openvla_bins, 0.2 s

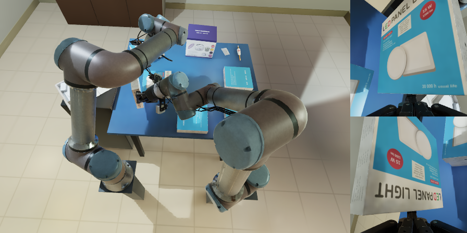R -186 -79 961, -68 21 70, 73 18 65, 0. L -228 -254 1055, -55 72 42, -73 -18 -66, 0. Camera 986, 2 -49 -87

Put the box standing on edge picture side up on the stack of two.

130 125 128 128 128 128 1 130 126 128 128 128 128 0
